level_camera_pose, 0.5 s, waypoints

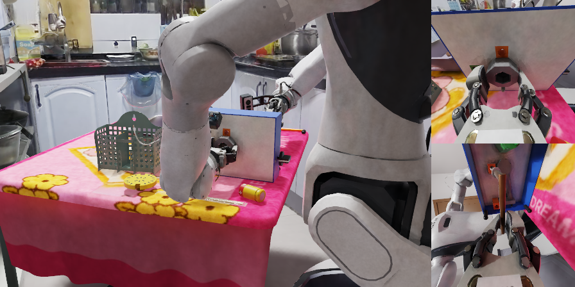R 155 269 1164, -40 22 -89, 9 97 21, 10. L 24 306 1025, 36 -2 93, 93 0 -36, 61. Camera 395, 0 28 96, 100 0 0
R539567541460522411509597521010 L506576506536498593593500464061

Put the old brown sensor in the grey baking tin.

R545553550464536414507593535000 L506576506536498593593500464020
